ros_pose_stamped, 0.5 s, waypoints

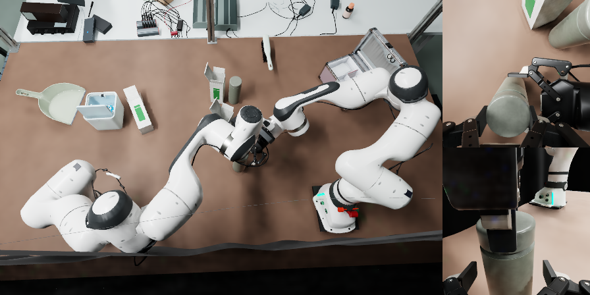R 176 -102 102, -59 75 -30, 78 62 0, 90. L 179 -105 167, 0 1 -100, 59 -80 -1, 61. Camera -217 7 1226, 38 -2 -93, -5 -100 1
right_pose: {position: {x: 0.1757, y: -0.1018, z: 0.1025}, orientation: {x: -0.351, y: -0.727, z: -0.258, w: 0.531}}
right_gripper: {position: 0.0900}
left_pose: {position: {x: 0.1787, y: -0.1053, z: 0.1675}, orientation: {x: -0.950, y: -0.313, z: -0.003, w: 0.005}}
left_gripper: {position: 0.0605}

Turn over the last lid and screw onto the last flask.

left_pose: {position: {x: 0.1792, y: -0.1058, z: 0.1624}, orientation: {x: -0.950, y: -0.313, z: -0.002, w: 0.004}}
left_gripper: {position: 0.0203}
